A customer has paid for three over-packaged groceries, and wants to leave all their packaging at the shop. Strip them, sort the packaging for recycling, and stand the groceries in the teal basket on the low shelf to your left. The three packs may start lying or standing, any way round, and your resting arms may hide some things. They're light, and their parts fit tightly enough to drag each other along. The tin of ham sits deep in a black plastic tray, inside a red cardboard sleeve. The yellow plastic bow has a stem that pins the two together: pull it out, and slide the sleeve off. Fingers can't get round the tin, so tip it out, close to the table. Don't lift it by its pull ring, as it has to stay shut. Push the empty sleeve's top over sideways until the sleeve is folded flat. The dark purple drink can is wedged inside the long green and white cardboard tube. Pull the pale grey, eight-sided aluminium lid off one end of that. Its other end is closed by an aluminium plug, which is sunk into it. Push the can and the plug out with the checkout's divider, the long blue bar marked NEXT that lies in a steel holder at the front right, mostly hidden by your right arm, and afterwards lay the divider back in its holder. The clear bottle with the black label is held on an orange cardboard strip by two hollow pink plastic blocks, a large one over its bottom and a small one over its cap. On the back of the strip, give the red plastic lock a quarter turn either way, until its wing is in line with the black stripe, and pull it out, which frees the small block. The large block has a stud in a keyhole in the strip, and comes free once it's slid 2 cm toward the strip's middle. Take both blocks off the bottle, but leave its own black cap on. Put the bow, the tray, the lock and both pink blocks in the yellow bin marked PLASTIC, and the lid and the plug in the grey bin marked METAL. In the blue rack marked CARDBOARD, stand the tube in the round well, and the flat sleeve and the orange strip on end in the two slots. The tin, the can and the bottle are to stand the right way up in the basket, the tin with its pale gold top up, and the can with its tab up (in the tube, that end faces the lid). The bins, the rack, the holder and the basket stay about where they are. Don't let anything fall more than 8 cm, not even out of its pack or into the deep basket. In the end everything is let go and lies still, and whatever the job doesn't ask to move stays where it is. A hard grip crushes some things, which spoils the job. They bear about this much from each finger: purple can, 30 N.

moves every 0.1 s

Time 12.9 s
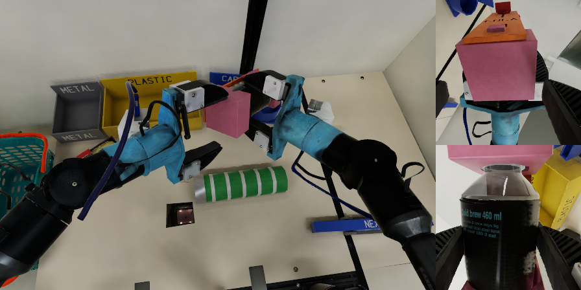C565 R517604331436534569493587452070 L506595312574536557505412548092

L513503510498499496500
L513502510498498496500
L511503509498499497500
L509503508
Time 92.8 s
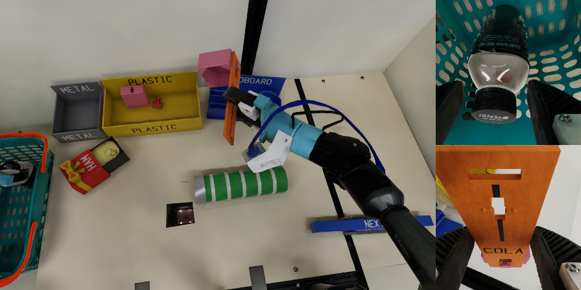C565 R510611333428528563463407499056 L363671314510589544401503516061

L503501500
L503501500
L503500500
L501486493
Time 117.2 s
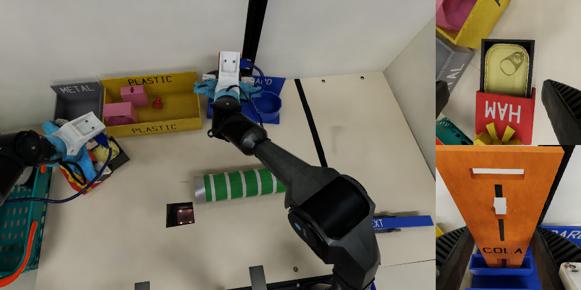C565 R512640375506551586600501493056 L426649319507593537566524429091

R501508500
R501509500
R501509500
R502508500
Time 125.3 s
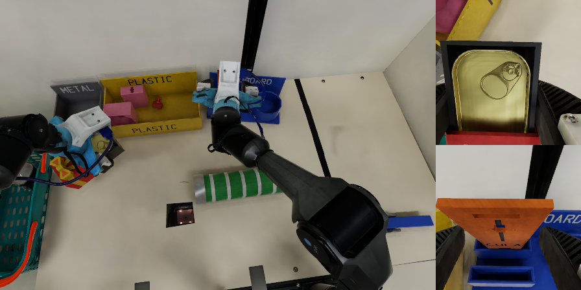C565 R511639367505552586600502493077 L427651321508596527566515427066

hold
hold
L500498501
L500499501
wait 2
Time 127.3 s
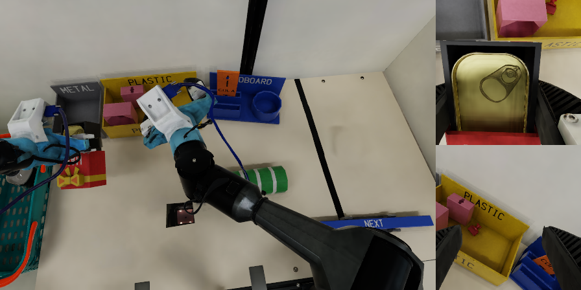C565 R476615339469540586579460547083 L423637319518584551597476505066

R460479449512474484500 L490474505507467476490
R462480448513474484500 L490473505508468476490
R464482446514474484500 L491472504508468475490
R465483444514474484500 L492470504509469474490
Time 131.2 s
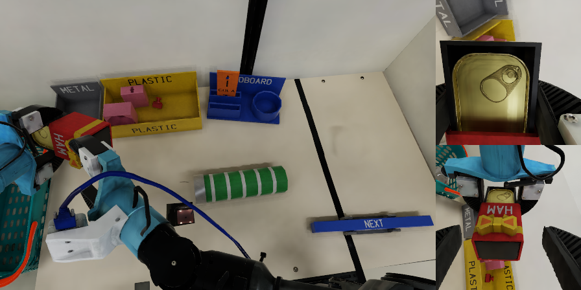C565 R445600292426528561512416553083 L424614316520556580513417555066

R486519515 L498494504
R481521519499500500500 L498494504
R478517519 L497494504
R478509518499499502500 L497494504
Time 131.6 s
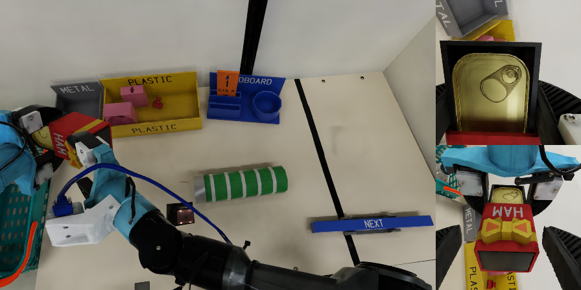C565 R439606297425529560511416553083 L424614316520556580513417555066

R485503512 L498495503
R492501507 L498495503
R497501504499500501460 L498495503
R498501503499500501460 L498495503
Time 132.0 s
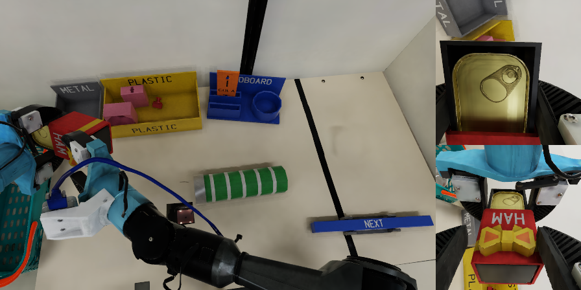C565 R437606299424528559511416553063 L424614316520556580513417555066

R499501503499501501460 L498495503
R499503502499500500460 L498495503
R499503502499500500460 L498495503
R499503502499500500460 L499494503
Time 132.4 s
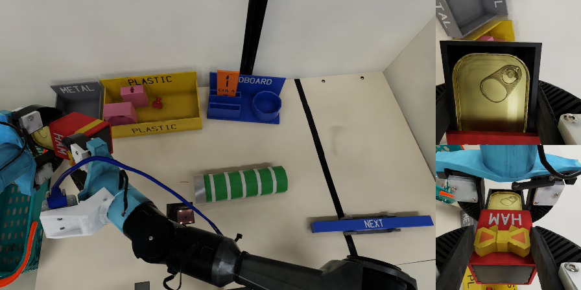C565 R437606299424527559512416553055 L424614316520556580513417555066

R496498494 L499494503
R492493487 L498495503
R490488481 L498495503
R487483473 L498495504
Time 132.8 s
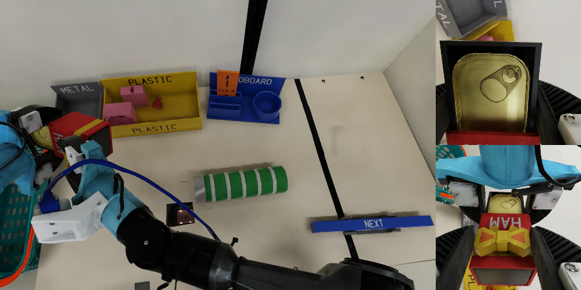C565 R435604296425528560512416553055 L424614316519556581513417554066

R486482472 L498496504
R488485475 L499495503
R494493488 L499495503
R498499497 L498496503
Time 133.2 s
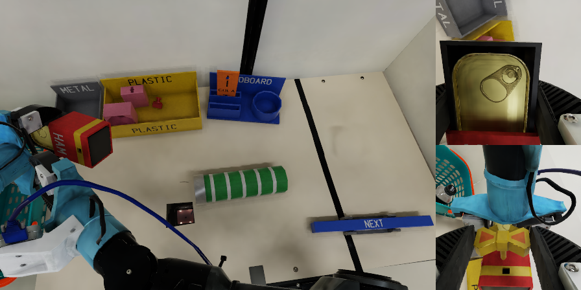C565 R431598288423527558511416554055 L424614316519556581513417554066

R500503502 L498496503
R500503503 L498496503
R500502503 L499496503
R500502503 L499496503
R500502503 L499496503
R500501502 L498496503
R500501502 L498496503
R500501502 L498496503
R500502503 L499496503
R500502502 L499496503
R500501502 L499496503
L499496503
R499501502 L498496503
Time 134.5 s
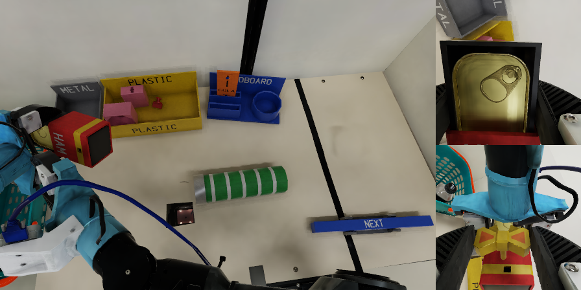C565 R431599288424528559511416554055 L423614316519556581513417554066

L498496503
L499496503
L499496503
L499496503
L499497503
L499497503
L499497503
L499497503
L499497503
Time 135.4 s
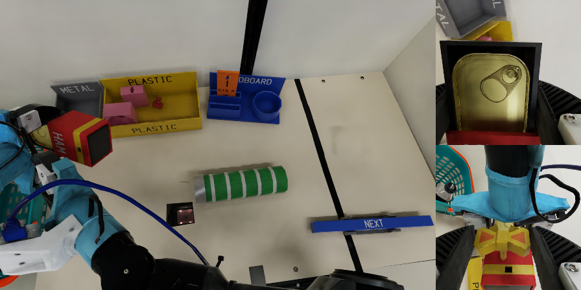C565 R431599288424528559511417554055 L423613316519555581512417554066

L498497502
L499499502
hold
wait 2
R510500497
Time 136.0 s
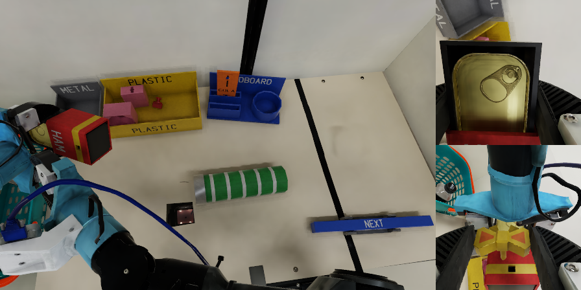C565 R431599288424528559511417554055 L423613317519555582511416553066

R519499494
R523486500498502505490
R524470507498505509490
R529456526494512516490
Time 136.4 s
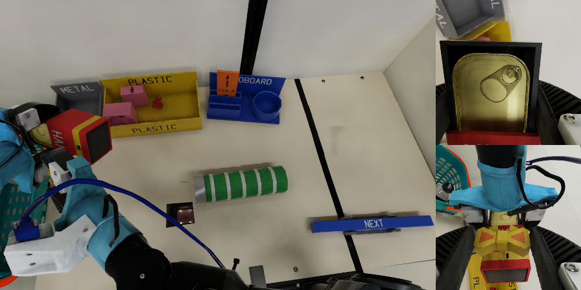C565 R437595289425526561518419556055 L423613317519555581511416554066

R537450543490518521490
R544463562486524522490
R547477571483527522490
R546502572481529519490
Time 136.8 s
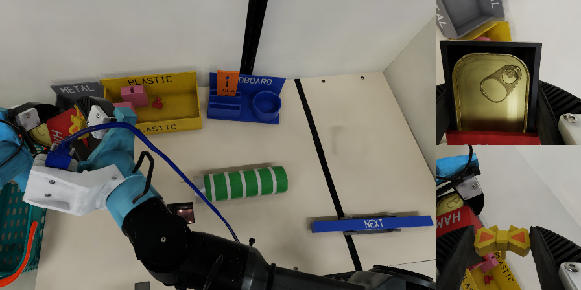C565 R450584308438520576550435557055 L423613317519555581511416554066

R544520570480529517490
R539540565479527515490
R535552561479526514490
R531560555480525513490
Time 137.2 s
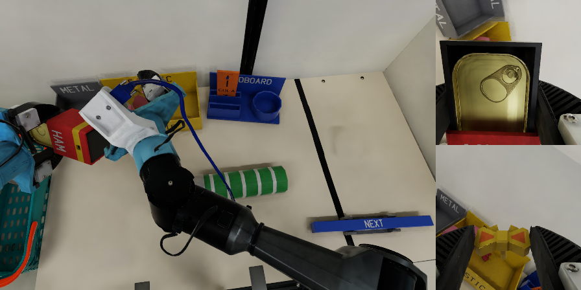C565 R464596331462530587576457548055 L423613317519555581511416554066

R528563551481524513490
R527567546481523514490
R527568543482523514490
R528566539484523514490
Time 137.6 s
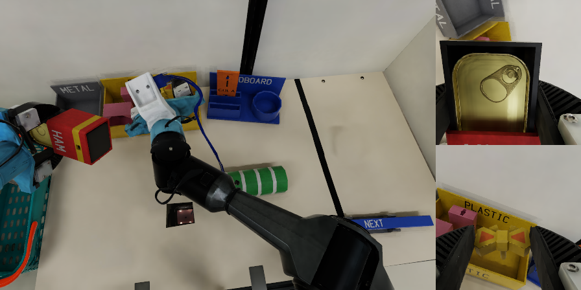C565 R473620346480545587592478533055 L423613317519555581511416554066

R529564537486522513490
R525556529490518511490
R520549522493513508490
R511544512497507505490
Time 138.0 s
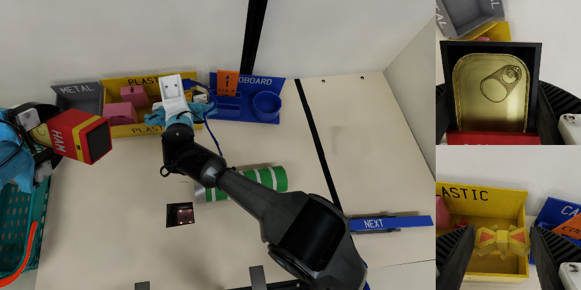C565 R482639355493554584599491514055 L423613317519555581511416554066

R504542506499503502490
R500538502
R498534500
R498521499
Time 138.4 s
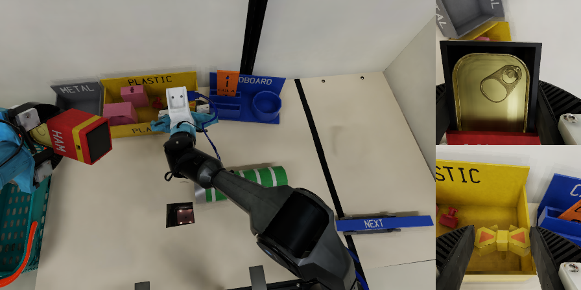C565 R483650356495555584599492511055 L423613317519555581511416554066

R498510499
R499504499
R499502499
R500502499
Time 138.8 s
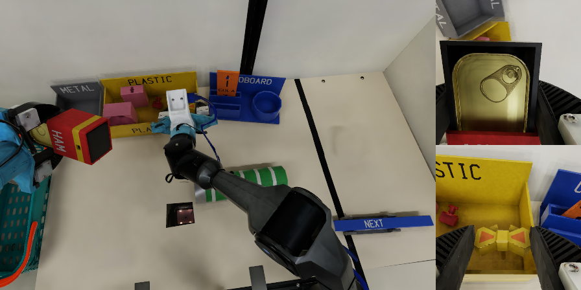C565 R482652356494554584599493512055 L423613317519555581511416554066

R500502499
R500502499
R499503499
R500503499
R500502499
R500502499
R499503499
R500503499
R500503499
R500502499
R500503499
R500503499
R500503499
R500503499
R500503499
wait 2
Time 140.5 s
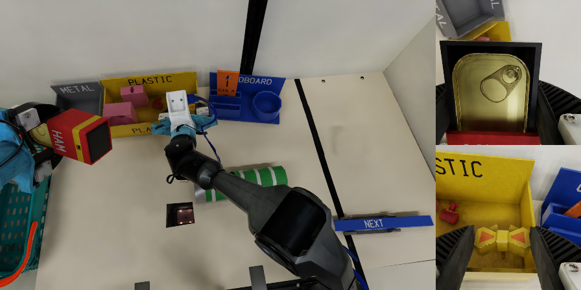C565 R482653356493555584599492513055 L423613317519555581511416554066

hold
hold
hold
R500499500500500500519
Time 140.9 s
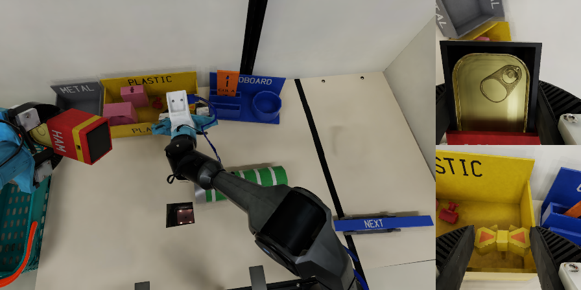C565 R482653356493555584599492513056 L423613317519555581511416554066

R500499500500500500519
R500499500500500500516
hold
hold
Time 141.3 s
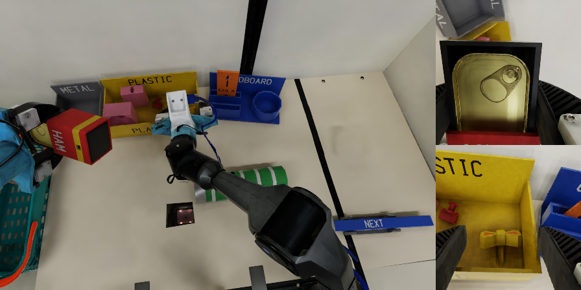C565 R482653356493555584599492513073 L423613317519555581511416554066

hold
hold
R502496485
R504493470
R505490453 L499499501
